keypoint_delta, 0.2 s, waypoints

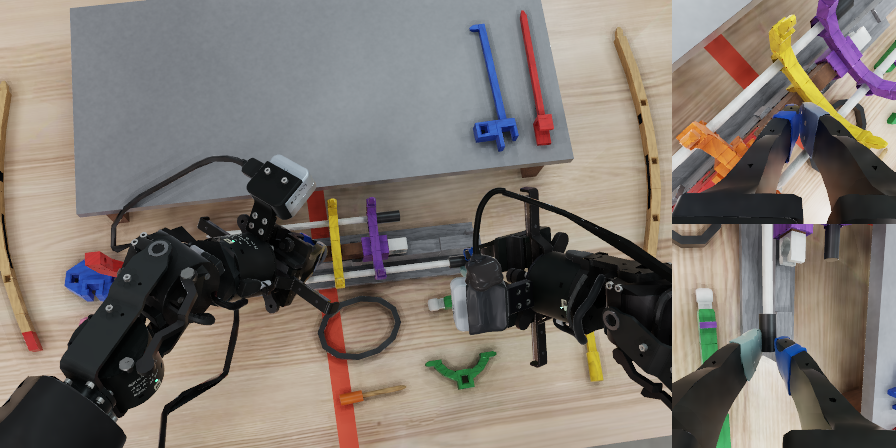R 133 756 166, -53 77 36, -11 -48 87, 11. L -18 754 176, 57 77 29, 75 -35 -56, 0. Camera 824, 0 97 26, 100 0 0

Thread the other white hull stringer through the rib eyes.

R494500498500498505501502497 L500500500500500500500500500
